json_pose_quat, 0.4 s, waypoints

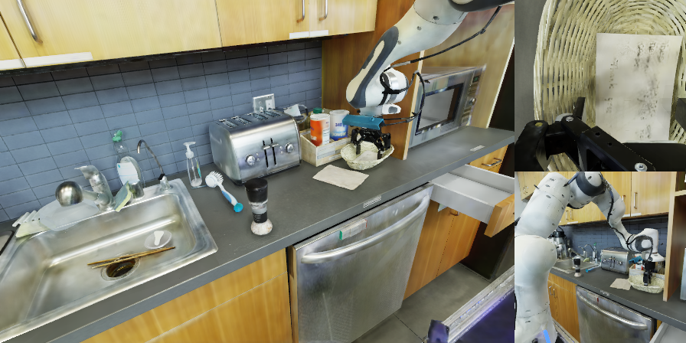R 601 -169 26, -2 1 -100, 99 17 -2, 84. Camera -13 612 450, 81 -38 -44, -47 -88 -10
{"arm": {"position": [0.601, -0.169, 0.026], "rotation": [0.010, -0.644, -0.765, 0.004], "gripper": 0.084}}

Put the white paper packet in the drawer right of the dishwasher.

{"arm": {"position": [0.606, -0.171, 0.008], "rotation": [0.006, -0.646, -0.764, 0.001], "gripper": 0.078}}
